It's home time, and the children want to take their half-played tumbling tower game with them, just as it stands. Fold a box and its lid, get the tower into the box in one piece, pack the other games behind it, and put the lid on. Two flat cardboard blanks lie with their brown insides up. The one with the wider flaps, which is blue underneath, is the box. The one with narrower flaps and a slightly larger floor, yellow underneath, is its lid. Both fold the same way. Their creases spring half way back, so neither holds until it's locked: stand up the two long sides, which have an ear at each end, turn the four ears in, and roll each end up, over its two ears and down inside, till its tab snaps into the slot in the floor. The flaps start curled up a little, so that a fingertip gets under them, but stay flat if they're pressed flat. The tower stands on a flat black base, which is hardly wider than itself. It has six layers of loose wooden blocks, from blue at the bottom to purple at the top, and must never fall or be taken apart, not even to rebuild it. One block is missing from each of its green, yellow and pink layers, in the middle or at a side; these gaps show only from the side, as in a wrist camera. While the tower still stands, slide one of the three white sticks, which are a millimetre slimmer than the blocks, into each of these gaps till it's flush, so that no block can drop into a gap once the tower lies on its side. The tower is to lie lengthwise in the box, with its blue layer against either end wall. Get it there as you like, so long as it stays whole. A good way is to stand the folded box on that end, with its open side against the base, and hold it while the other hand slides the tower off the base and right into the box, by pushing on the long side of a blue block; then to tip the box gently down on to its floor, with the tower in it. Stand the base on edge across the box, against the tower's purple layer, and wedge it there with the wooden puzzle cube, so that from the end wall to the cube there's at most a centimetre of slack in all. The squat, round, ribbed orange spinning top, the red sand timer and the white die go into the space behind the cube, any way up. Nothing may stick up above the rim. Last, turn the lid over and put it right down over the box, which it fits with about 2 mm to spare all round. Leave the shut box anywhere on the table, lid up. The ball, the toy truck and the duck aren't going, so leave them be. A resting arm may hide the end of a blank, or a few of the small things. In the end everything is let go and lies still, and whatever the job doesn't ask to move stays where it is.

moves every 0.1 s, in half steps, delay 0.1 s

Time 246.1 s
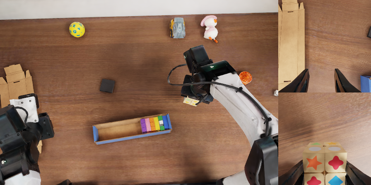C568 R546700325504599516596501471050 L424679300484576563598502522036

R438478505508492497500
R442478503508492497500
R436478496506490496500
R417476489508486497500
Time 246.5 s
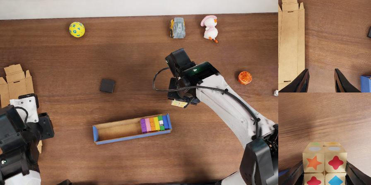C568 R535700323503598517598501480050 L424679300484576563598502522036

R438478497508492497500
R440478491508492497500
R436478487508492497500
R421478480510486498500
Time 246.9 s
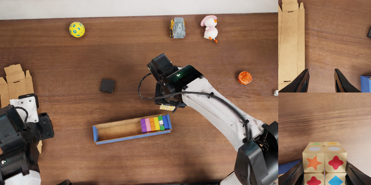C568 R524699320501599517599501488050 L424679300484576563598502522036

R439478488510492498500
R444478484508492497500
R440478478508492497500
R426478469510488498500
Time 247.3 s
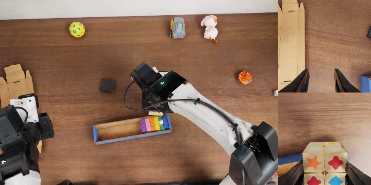C568 R513698314500598517600501496050 L424679300484576563598502522036

R444480479509492500500
R446480478509492500500
R442480472509492500500
R433480464509488500500
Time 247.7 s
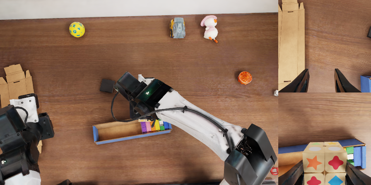C568 R504698308499598518600501504050 L424679300484576563598502522036

R447482472509492500500
R457484479509494500500
R464484482509496500500
R462484481509494500500
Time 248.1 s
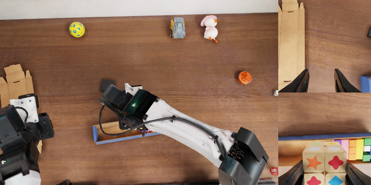C568 R496698302497598518599501511050 L424679300484576563598502522036

R466484483509496500500
R472482490509498500500
R481490498509500500500
R486494507511502500500
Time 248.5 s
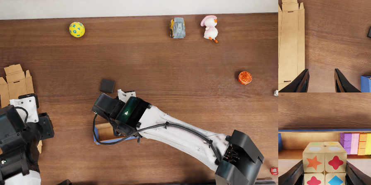C568 R492698297497598518599501514050 L424679300484576563598502522036

R491500509509502500500
R492506508509502500500
R496514505508500497500
R501516503506500496500
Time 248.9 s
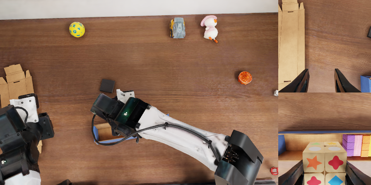C568 R490698298495598519599503514050 L424679300484576563598502522036

R502512501505500494500
R502506501505500494500
R501502503506500496500
R501500503506500496500
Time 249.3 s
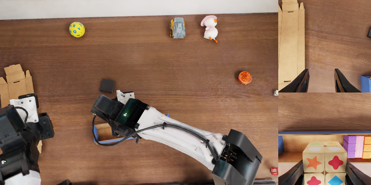C568 R490700298495598519599502514050 L424679300484576563598502522036

R502500501506500496500
R500500500506500496500
hold
hold
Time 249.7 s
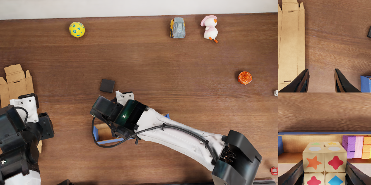C568 R490700298496598521599501515050 L424679300484576563598502522036

hold
hold
hold
hold
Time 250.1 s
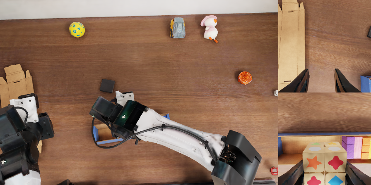C568 R491700298497597522599500514050 L424679300484576563598502522036

hold
R497506501
R495512502499500497500
R497510501
R495510502
R491506505503500499500
R491504505
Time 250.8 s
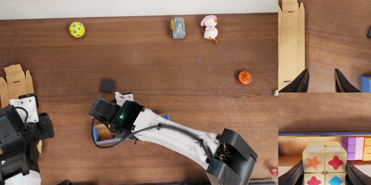C568 R490702298499598521599498514050 L424679300484576563598502522036

R494502504
R493494506
R493490506
R493490506
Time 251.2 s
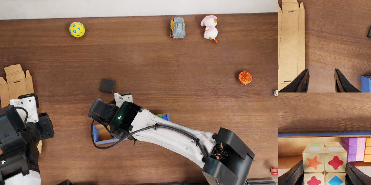C568 R490704298501598522599496514050 L424679300484576563598502522036

R493490506
R494492504
R494492504
R494492504
R495492502
R495492502
R497492503
R497494503
R497494501
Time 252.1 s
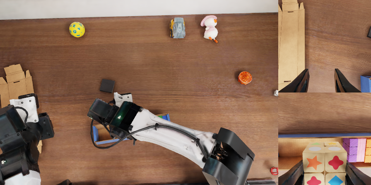C568 R490703299500598522599497514050 L424679300484576563598502522036

R499496502
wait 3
R500502500
R500506500
R502510501
